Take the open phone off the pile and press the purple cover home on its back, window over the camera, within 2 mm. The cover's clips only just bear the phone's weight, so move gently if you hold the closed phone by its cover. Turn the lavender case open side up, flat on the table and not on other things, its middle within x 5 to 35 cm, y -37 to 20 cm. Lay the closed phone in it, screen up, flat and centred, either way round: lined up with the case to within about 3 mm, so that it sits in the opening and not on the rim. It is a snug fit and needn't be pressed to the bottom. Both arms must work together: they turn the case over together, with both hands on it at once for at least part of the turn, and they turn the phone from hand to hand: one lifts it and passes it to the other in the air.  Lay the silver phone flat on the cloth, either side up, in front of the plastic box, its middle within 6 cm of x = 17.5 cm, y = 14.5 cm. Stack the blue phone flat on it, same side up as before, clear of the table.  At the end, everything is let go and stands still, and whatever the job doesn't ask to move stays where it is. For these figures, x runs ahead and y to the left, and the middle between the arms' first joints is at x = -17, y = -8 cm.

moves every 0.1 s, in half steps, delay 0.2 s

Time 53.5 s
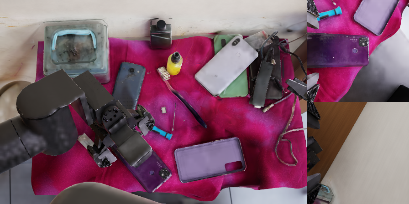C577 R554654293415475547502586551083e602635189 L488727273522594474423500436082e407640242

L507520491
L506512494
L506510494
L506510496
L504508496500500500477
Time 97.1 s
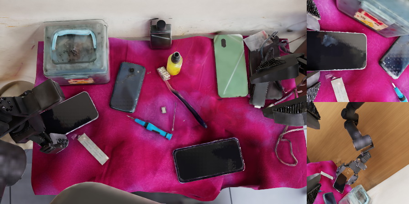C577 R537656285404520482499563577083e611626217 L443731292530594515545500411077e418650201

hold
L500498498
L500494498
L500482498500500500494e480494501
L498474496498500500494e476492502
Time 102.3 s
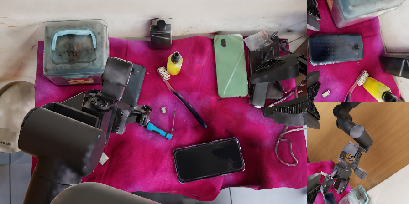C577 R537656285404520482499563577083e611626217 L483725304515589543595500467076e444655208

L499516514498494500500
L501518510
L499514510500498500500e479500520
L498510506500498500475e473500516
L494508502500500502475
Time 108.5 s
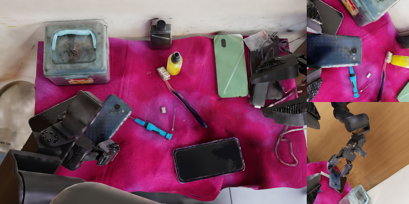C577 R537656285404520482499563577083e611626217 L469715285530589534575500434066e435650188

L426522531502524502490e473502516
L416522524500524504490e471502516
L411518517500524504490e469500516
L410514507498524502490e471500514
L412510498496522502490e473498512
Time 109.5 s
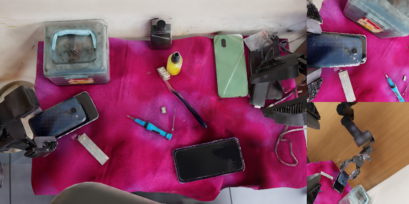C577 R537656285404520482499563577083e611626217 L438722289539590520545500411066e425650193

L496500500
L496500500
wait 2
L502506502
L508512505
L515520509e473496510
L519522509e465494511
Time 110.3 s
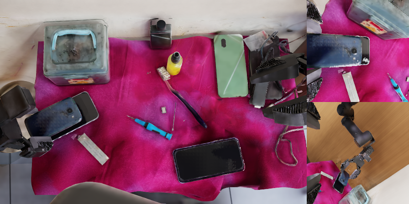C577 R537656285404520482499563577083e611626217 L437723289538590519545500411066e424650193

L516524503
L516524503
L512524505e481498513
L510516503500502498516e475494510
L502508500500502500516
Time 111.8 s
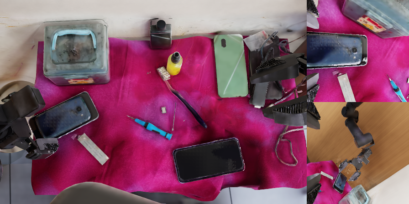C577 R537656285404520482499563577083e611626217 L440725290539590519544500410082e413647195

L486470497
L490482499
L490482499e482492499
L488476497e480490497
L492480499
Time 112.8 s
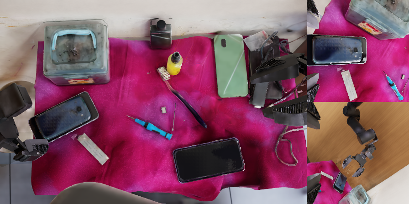C577 R537656285404520482499563577083e611626217 L437717288539590519544500410082e410645193

hold
hold
hold
hold
hold
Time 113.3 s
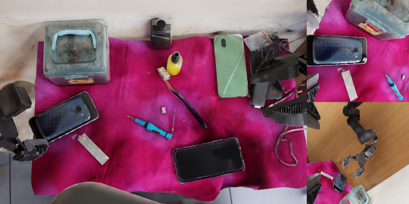C577 R537656285404520482499563577083e611626217 L437717289539590520545500410082e409645193

hold
hold
hold
hold
hold
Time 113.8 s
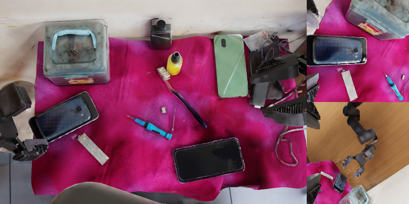C577 R537656285404520482499563577083e611626217 L437717289539590520545500410082e409645193

done
